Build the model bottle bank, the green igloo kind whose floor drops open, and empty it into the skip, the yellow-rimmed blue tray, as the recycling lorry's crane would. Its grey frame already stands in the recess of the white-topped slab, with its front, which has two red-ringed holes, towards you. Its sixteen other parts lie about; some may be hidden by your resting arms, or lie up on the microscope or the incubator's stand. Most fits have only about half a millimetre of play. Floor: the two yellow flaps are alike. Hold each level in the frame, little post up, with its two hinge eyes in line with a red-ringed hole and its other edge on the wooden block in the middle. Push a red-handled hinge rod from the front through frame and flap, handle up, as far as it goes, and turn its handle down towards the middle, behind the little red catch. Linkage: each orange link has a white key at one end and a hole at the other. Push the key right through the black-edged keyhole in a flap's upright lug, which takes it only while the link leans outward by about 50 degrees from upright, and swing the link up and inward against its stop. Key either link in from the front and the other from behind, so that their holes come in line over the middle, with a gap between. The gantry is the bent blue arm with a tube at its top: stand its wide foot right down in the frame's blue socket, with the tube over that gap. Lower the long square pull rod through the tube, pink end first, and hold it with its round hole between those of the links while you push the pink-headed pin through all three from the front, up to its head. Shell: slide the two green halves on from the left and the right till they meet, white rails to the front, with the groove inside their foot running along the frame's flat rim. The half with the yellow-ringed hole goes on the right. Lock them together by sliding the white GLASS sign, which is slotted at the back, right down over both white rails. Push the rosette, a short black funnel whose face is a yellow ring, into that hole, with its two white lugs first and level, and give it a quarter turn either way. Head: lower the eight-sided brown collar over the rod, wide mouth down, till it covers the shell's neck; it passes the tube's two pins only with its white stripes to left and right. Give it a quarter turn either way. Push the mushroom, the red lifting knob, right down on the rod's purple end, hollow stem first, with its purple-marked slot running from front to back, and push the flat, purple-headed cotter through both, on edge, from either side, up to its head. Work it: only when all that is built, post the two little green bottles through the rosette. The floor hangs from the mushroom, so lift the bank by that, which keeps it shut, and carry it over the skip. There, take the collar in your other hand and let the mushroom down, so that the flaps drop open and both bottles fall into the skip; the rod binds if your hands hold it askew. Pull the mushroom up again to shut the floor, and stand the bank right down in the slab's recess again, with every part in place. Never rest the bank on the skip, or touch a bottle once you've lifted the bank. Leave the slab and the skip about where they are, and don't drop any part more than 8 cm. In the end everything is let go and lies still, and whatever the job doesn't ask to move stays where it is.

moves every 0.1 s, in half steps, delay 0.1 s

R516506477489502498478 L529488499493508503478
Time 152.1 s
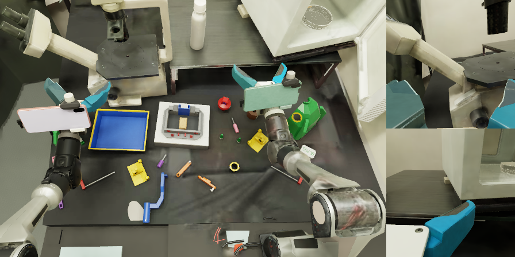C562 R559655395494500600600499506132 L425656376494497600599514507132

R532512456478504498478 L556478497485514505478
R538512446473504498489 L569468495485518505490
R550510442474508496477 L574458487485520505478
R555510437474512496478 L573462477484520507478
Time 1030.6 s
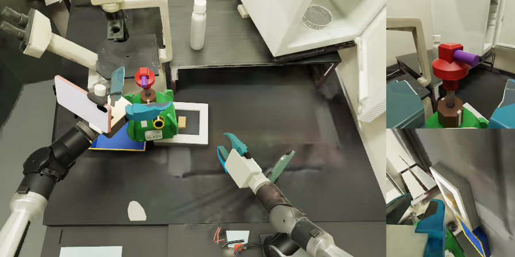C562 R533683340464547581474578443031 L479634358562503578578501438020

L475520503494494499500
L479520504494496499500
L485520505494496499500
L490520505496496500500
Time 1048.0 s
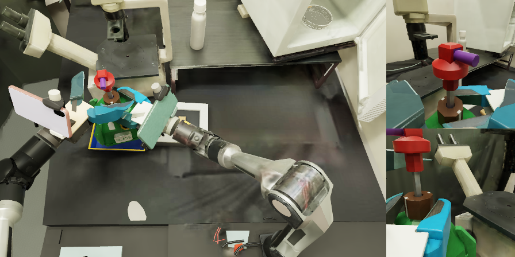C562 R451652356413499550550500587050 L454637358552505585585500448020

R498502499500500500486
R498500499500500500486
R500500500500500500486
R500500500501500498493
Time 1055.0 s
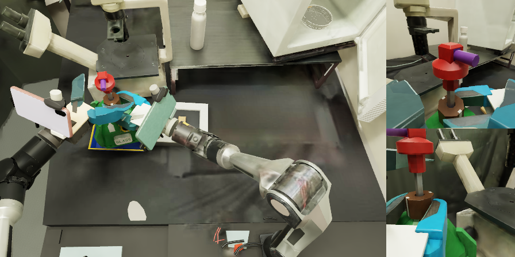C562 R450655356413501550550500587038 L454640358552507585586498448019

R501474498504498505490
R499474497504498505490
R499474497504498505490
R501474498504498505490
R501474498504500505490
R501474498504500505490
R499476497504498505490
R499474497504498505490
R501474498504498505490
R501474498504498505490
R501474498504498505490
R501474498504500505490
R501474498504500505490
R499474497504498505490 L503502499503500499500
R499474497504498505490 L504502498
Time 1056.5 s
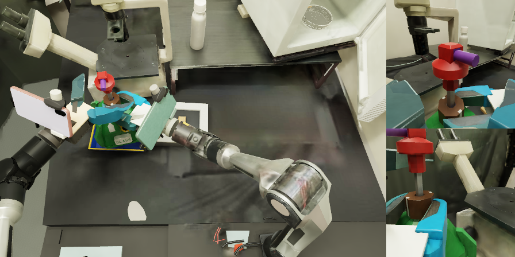C562 R450655356413501550550500587038 L454640358551507585586498449019

R499474497504498505490 L505502496506502499500
R501474498504498505490 L505502496506504499514
R499474497504498505490 L508502495504504500507
R499474497504498505490 L510502495503506499500
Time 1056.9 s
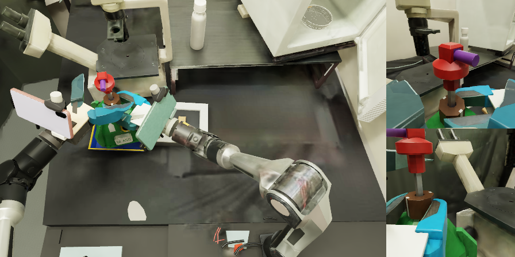C562 R450655356413501550550500587038 L453640358551505586586500449027

R499474497504498505490 L513504494500506496500
R499474497504498505490 L513504494500506496500
R499474497504498505490 L513504494500506496500
R499476497504500505490 L514502492500506496500
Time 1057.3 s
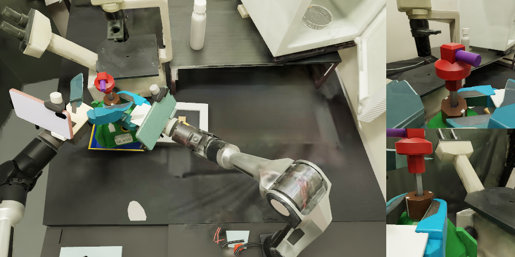C562 R450655356413501550550500587038 L453640358550505586587501450027

R499476497504500505490 L516504493499506497500
R499478497504500505490 L515504495499508497500
R498478499503500507490 L513504494499506497500
R499478497503500507490 L513502494499506497500
R499478497 L513504494499506497500
R499478497 L513504494499506497500
R499478497 L515504495499506497500
R498478499 L515504495499508497500
R498480499 L513504494499506497500
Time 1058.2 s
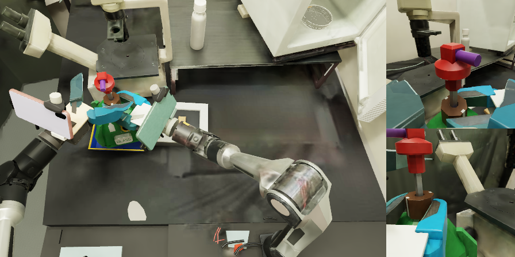C562 R450654356413501549549500587038 L453639358550504586587501450027

R498484499 L513506494499506497500
R498486499 L513506494499506497500
R498488499 L513506494499506497500
R498488499 L513508494498506496500
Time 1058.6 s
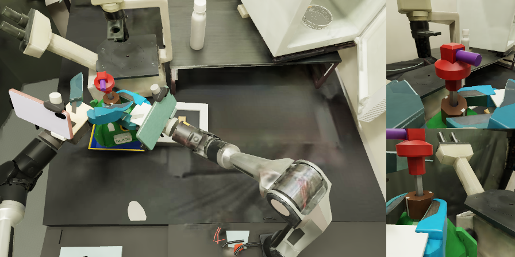C562 R450653356413500549549500587038 L453639358550504586587501450027

R498488499 L513508494498506496500
R498488499 L513508494498506496500
R498488499 L513508494498506499500
R498488499 L513508494498506499500
R498488499 L513508494498506499500
R498488499 L513508494498506499500
R498490499 L513508494498506499500
R498490499 L512508496498506499500
R500492500 L509508496
R500496500 L507506497
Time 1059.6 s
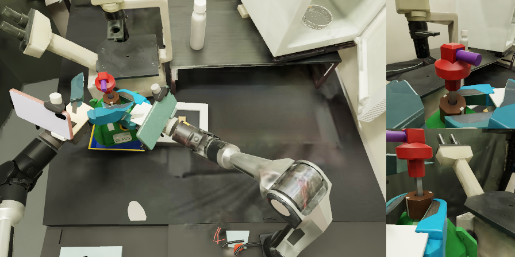C562 R450652356413499550550501587038 L454639358551503586586501449027

L507504497
L507504497
L506504499
L506502499
L506504499
L504504498
L504504498
L506504499
L506504499
L506502499
L504504498
R500502500 L504508498
R500504500 L506512499
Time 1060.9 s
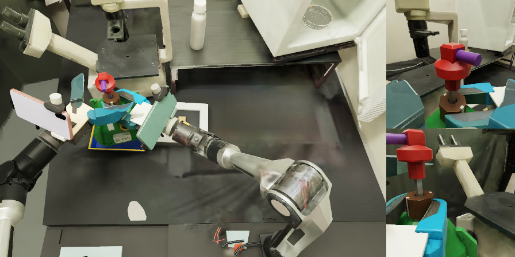C562 R450652356413498550550500587038 L454639358551504586586501449027

R500508500 L507518497
R500510500 L506518499
R500512500 L506518499
R500514500 L506516499
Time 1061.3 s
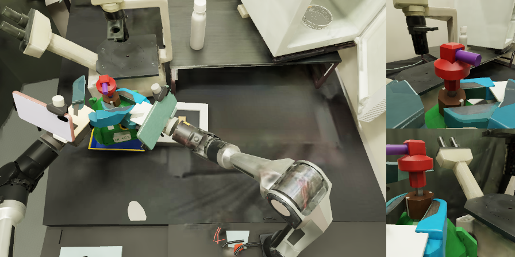C562 R450651356413497550550500587038 L454642358552504586586501448027

R500518500 L504516498
R500518500 L506516499
R498516499 L506516499
R498516499 L503516499
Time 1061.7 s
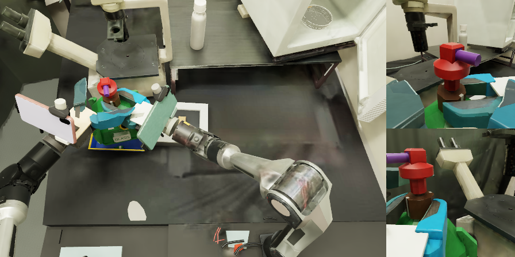C562 R450651356413497549550500587038 L454644358552504586586501448027

R500516500 L506512499
R499516502 L506510499
R499514502 L503508499
R500514500 L503508499
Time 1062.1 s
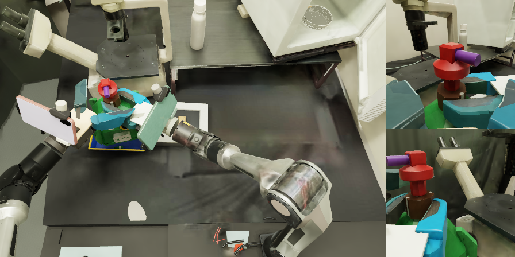C562 R450651356413497550550500587038 L454645358552504586586501448027

R500514500 L506506499
R500512500 L506506499
R498512499 L506506499
R498514499 L506506499
R498514499 L504508498
R500512500 L503506499
R499512502 L504504500
R499510502 L503504499
R499510502 L503504499
R500510500 L503504499
R498510499 L503504499
R498510499 L503504499
R498510499 L503504499
R499510502
R499510502
R499510502
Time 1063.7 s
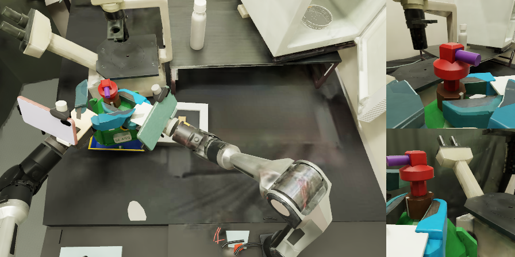C562 R450652356413498550550500587038 L454646358552504585585500448027

R498508499
R498508499
R498508499 L503492499
R499508502 L503486499
R499508502 L503478499
R499508502 L501472498
R500506500 L500464500
R500506500 L499458502
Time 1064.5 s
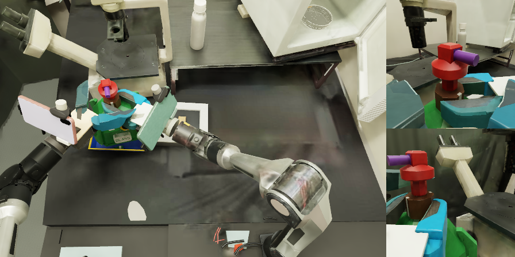C562 R450652356413498550550500587038 L455646357553505585585498447027

R498508499 L497452501
R498510499 L497448501
R500510500 L497448501506498501500
R499510502 L497450501506498501500
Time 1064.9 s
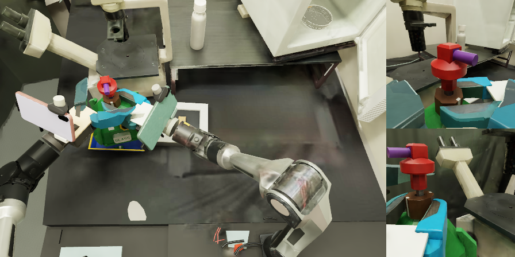C562 R450652356413497550550500587038 L455643357553506584585498447027

R498510499 L496458500506498501500
R498510499 L494462501506496501500
R498512499 L494464501506496501500
R499512502 L494468501506496501500
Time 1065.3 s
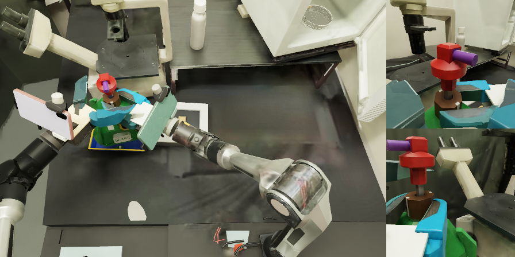C562 R450652356413497550550500587038 L455641357553506584585497447027

R499512502 L494470501506496501500
R499512502 L494470501505498503500
R500512500 L494470501506498501500
R500512500 L494470501506496501500
R498512499 L494470501506496501500
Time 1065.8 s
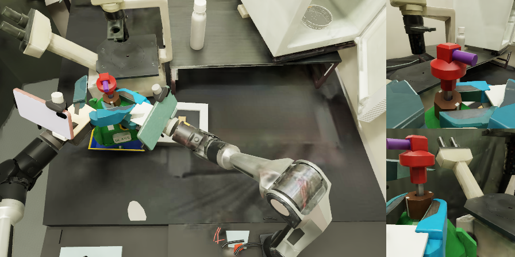C562 R450652356413497550550500587038 L455641357553506584585497447027

R498512499 L494470501506496501500
R498512499 L494470501506496501500
R500512500 L494470501506496501500
R499512502 L494470501506498501500
R499512502 L494470501506498501500
R500512500 L494470501506498501500
R500510500 L494470501506498501500
R498510499 L494470501506498501500
R498512499 L494472501506496501500
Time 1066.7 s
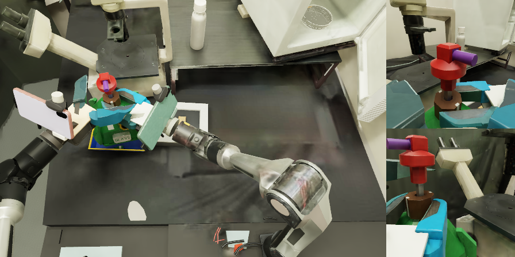C562 R450651356413496550550500587038 L455640357553506584585497447027

R500514500 L493474500506496501500
R500514500 L493474500506496501500
R500512500 L494476501506498501500
R498512499 L494476501506498501500
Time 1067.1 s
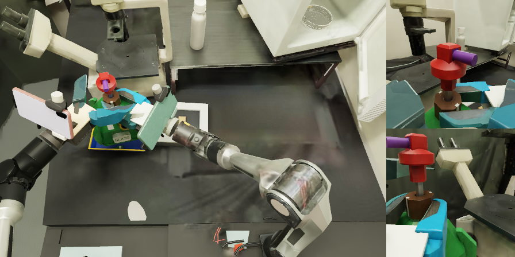C562 R450651356413496550550500587037 L455640357553506584585498447027

R498514499 L494478501506498501500
R498512499 L494480501504498500500
R500512500 L494480501
R500514500 L494480501504498500500
R500514500 L494480501
R498514499 L494480501
R498514499 L494480501
R498514499 L494480501
R500512500 L494480501
R500512500 L494482501
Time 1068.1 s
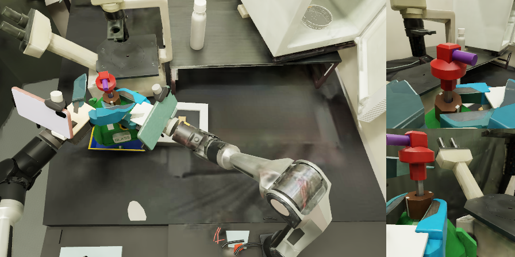C562 R450651356413496550550500587037 L455639357553505584585498447027

R499512502 L496488500
R500512500 L496492500
R500514500 L497494501
R498512499 L497494501
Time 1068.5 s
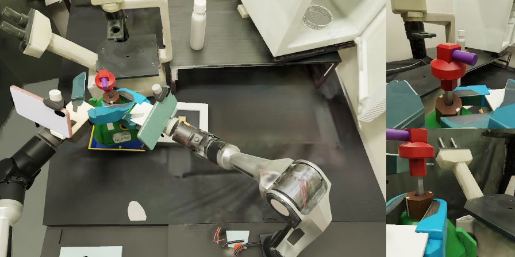C562 R450651356413496550550500587037 L455638357553505585585499447027

R498512499 L498496499
R500514500497500493490 L497492501
R501516503497500493490 L497490501
R501518503495500492490 L496488500
R500516500497500493490 L494488501
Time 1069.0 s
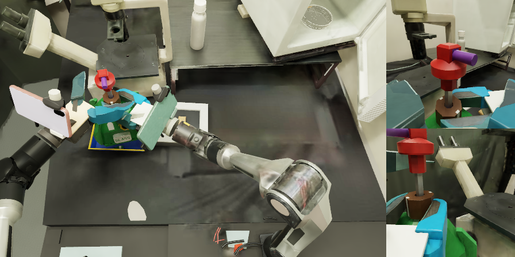C562 R450652356413497550550500587037 L455637358553505585585499447027

R500516500497500493490 L494488501
R502516501497500493490 L497488501
R502518501497500493490 L497488501
R502518501497500493490 L497490501
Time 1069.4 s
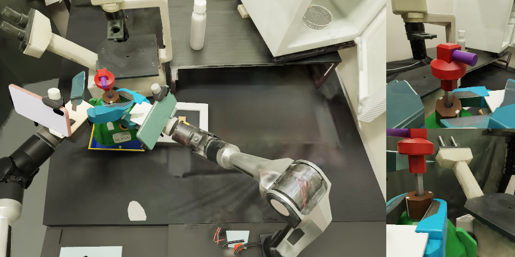C562 R450652356413497550550500587037 L455637358553505585585498447027

R502518501497500493490 L497490501
R502518501497500493490 L497490501
R502518501497500493490 L497490501
R502518501497500493490 L497490501
R502518501497500493490 L497490501
R503518502497500493490 L497490501
R503516502 L498492499
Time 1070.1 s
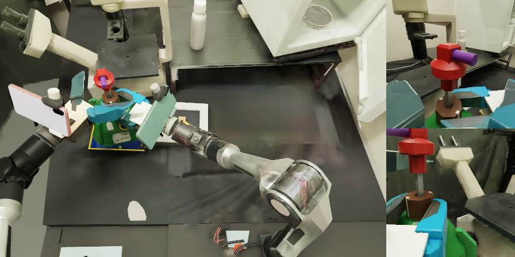C562 R450652356413498549549500587037 L455637358553505585585499447027

R503516502 L498492499
R503516502 L498492499
R503516502 L498492499
R503518502 L498492499
R503518502 L497494501
R503516502 L497494501
R503516502 L497492501
R503516502 L497492501
R503516502 L497492501
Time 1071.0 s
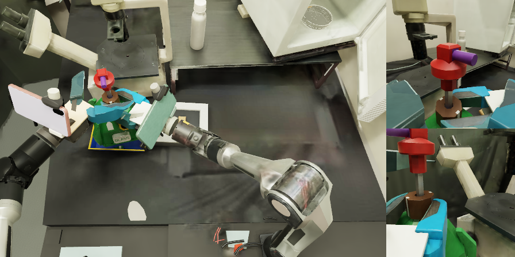C562 R450652356413499549549500587037 L455637358553505585585499447027

R503516502 L497492501
R503516502 L497492501
R503514502 L499492502
R503514502 L500492500
R503514502 L500494500
R503514502 L497494501
R502514504 L497494501
R502514504 L500494500
R502514504 L500494500
R502516504 L500494500
R502514504 L497494501
R503514502 L497494501
R503514502 L497494501
R502514504 L500494500
R502514504 L500494500
R503514502 L500494500
R502514504 L500494500
R502514504 L499494502
R503514502 L499494502
R503514502 L498494499
R502514504 L497494501
R502514504 L497494501
R503514502 L500494500
R502514504 L500494500
R502514504 L500494500
R503514502 L500494500
R503514502 L499494502
R502514504 L497496501
R502514504 L497496501
R502514501 L500494500
R503514502 L500494500503498499494
R502514504 L500496500503498499494
R502514504 L500496500503500499488
R502514504 L503496499501500498488
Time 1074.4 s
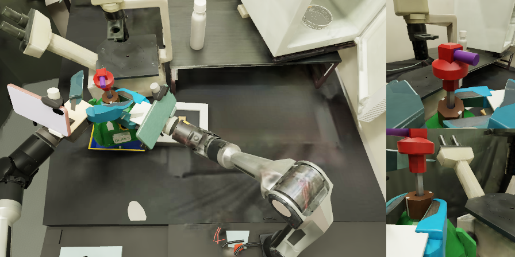C562 R450651356413499549549500587037 L454636358552505585585500448020

R502516504 L504496498501500498490
R502516504 L504496498501500498494
R502514504 L503496499501500498494
R502514504 L503496499501500498494
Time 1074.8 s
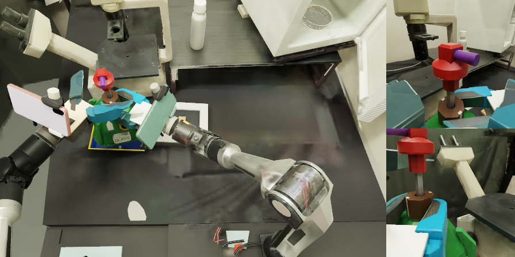C562 R450651356413499549549500587037 L454636358552505585585500448019

R502514504 L504496498501500498504
R502514504 L504496498
R502514504 L503496499
R502514504 L504496498
R502514504 L504496498
R502512504 L504496498
R502512504 L504496498
R502514504 L503496499
R502512501 L502496497
R502512501 L501498498
R502512501
R502514501
R502514501
R502510501498502499520
R502508501498502499520 L502498497
R500508500498502499513 L504496498
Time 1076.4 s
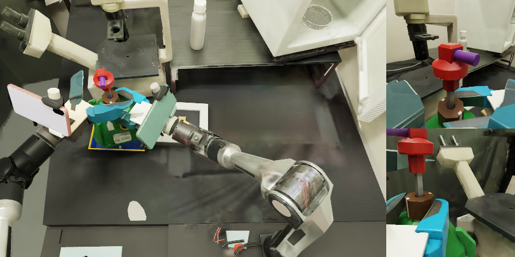C562 R450651356413499549549500587049 L454637358552505585586500448019

R498512499 L504492498
R498514499 L505490496
R498514496 L507490497
R498514496 L508490495
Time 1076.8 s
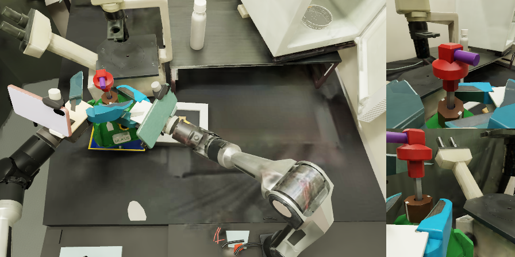C562 R450651356413498550550501587056 L453638358551506586586500449019

R498514496 L508490495
R498514496 L508490495
R498514496 L507490497
R498514496 L508488495
R498514496 L508490495
R499514497 L507490497
R498512499 L507490497
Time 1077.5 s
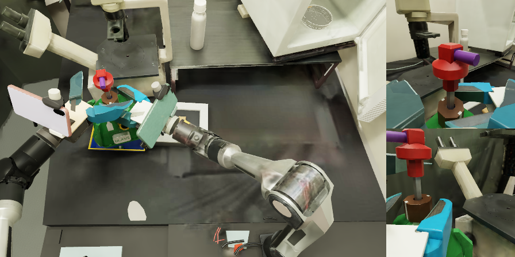C562 R450651357414498550550500587056 L453637358551506586586500449019

R498510499 L507490497
R498510499 L507490497
R498510499 L507490497
R498510499 L507490497
R498510499 L507492497
R498508499 L507492497
R498508499 L507492497
R500508500 L505494496
R500508500 L505494496
R500508500 L507494497
R499508502 L504494498
R499506502 L504494498
R500506500 L504494498
R500506500 L504494498
R499506502 L504494498
R499506502 L504494498
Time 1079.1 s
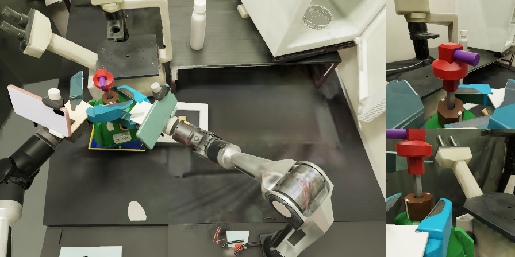C562 R450651356413499550550500587056 L454637358552505586586500448019

R499506502 L503494499
R499506502 L501496498
R500506500
R500506500
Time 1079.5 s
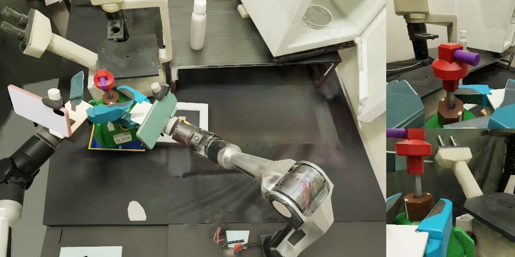C562 R450651356413499550550500587056 L454637358552505585585500448019

R499506502
R500506500
R500506500
R505506496
R511506493
R516504489
R518494485
R537484474
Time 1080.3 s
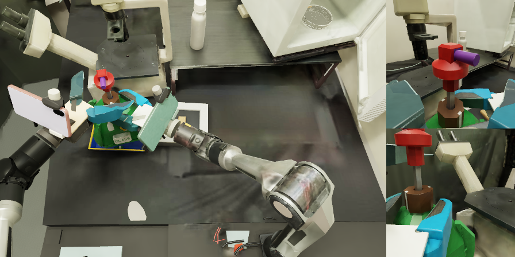C562 R452654355413501550550501587056 L454637358552505585585500448019

R560480464
R550482472
R556478471503498502500
R561476465
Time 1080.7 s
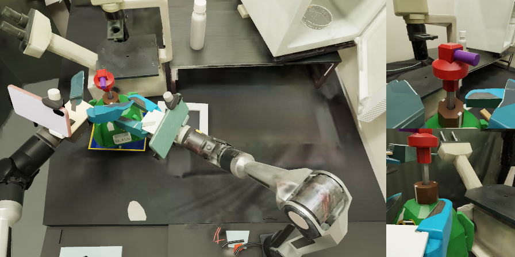C562 R459653350414501550550500586056 L454636358552505585585500448019

R548478471
R553474474509492496500
R566470477518488490500
R560472478518486490500
